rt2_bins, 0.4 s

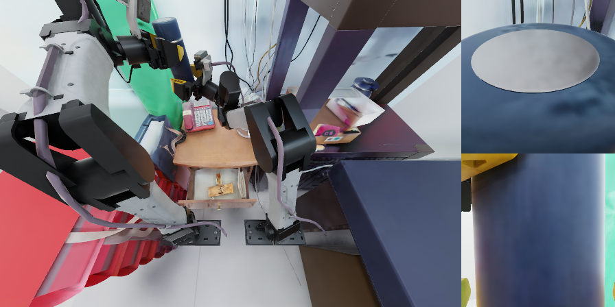R 461 170 678, 37 87 32, 92 -38 -3, 93. L 463 173 753, 65 -73 -18, -74 -67 7, 65. Camera 0 5 914, 52 0 -85, 0 -100 -1

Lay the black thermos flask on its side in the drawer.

0 128 128 127 128 129 128 111 128 128 128 128 128 128 189
